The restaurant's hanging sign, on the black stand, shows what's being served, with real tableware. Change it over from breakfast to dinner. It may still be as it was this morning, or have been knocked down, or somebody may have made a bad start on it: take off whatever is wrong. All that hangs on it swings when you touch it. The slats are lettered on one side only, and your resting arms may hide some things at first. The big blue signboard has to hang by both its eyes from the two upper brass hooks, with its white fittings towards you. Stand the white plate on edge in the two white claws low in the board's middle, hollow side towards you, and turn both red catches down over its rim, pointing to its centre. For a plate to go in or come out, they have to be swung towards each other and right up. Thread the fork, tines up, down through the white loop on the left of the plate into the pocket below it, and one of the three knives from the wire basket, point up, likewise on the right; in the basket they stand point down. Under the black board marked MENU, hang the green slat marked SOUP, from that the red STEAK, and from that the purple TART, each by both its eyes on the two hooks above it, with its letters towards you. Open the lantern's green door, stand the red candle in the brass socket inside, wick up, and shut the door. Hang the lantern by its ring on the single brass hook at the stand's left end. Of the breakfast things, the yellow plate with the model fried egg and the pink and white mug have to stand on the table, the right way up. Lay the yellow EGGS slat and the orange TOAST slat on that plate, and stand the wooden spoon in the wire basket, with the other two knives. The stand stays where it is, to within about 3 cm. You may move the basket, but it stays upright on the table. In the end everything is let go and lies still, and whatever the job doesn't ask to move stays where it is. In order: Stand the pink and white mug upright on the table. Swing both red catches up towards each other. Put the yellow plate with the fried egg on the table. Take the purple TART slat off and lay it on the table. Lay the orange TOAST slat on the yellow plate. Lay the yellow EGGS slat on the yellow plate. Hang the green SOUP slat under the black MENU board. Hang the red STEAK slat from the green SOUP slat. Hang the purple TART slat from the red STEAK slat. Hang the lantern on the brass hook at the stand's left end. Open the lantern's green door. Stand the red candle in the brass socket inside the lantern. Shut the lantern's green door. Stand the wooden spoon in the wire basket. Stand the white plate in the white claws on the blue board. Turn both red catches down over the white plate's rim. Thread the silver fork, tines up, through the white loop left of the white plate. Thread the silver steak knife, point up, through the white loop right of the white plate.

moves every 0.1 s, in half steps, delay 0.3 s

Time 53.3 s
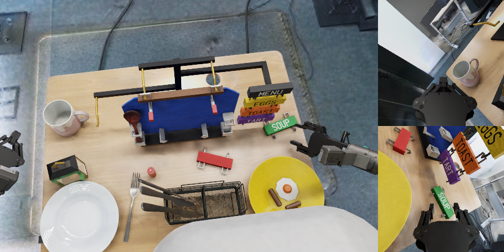C569 R576715325429545554517436575045e639622242 L397679315522518596566570472000e386598212

R485492507535492498500e486538485
R485494506535490498500e484542485
R485492506533492498500
R485492507533492496500
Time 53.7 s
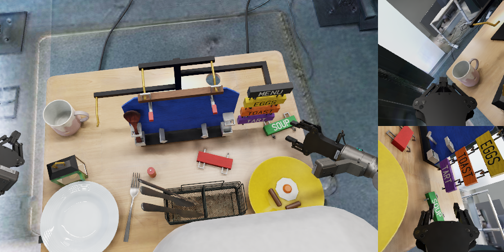C569 R572713326426533558509418557045e637628241 L397679315522518596566570472000e386598212

R481494505535490498500
R479494506537492498500
R475498506535494498500
R473500503531492499500
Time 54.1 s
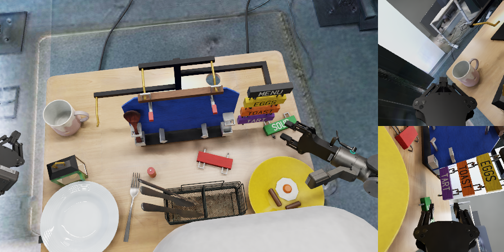C569 R568711326421519559503406535045e633636239 L397679315522518596566570472000e386598212

R483502503518496501500
R489502506512498500500
R485502504514498498500
R485502506512498500500
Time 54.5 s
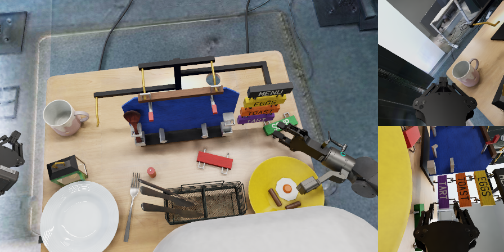C569 R563711327418507557501401513045e629643240 L397679315522518596566570472000e386598212

R487502502510498502500
R495500503506500501500
R493502503504500499500
R491502505506500499500
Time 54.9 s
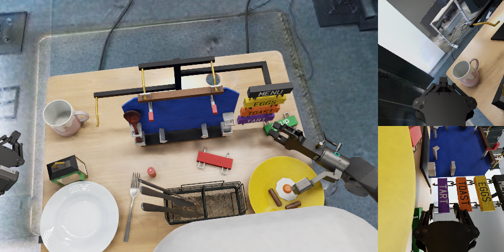C569 R560711327417502556501400504045e626647242 L397679315522518596566570472000e386598212

R489502504508498501500
R491502503506500499500
R497500504
hold
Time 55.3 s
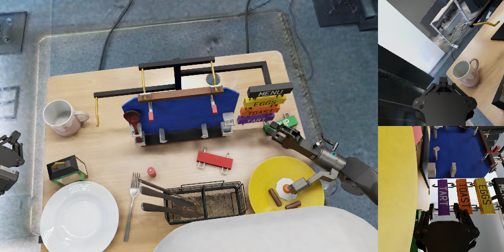C569 R558712328416499555501400499045e624649242 L397679315522518596566570472000e386598212

hold
hold
hold
hold
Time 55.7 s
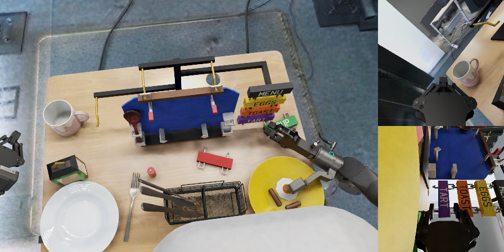C569 R557712328417499555500400497045e623650243 L397679315522518596566570472000e386598212

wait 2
R488498508
R475498516
R477496514
R480494513
R481498515
R479496515
R486496510
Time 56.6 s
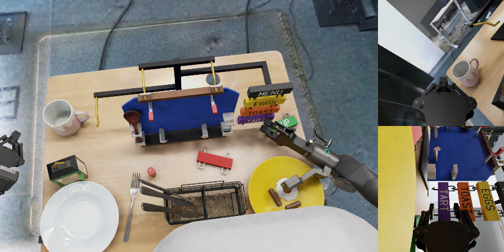C569 R554712330417499555500400498045e622651244 L397679315522518596566570472000e386598212

R488498508
R486498508
R486498508
R486498508
